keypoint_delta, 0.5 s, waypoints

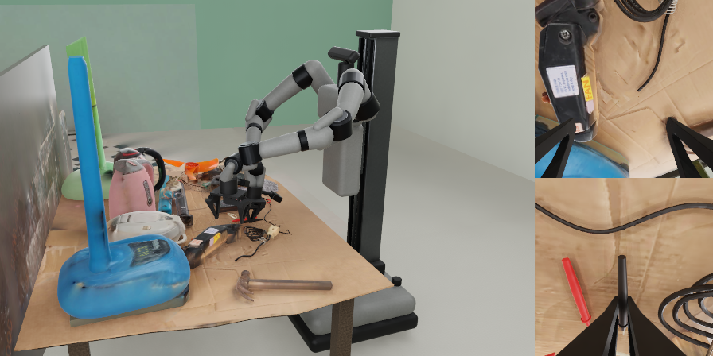R -63 791 1722, -14 99 -3, 34 2 -94, 8. L -121 677 1485, 0 100 0, 91 0 -42, 89. Camera 813, 0 34 94, 100 0 0

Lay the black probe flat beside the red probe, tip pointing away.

R495508498501499489496499504 L500500500504500498496500501
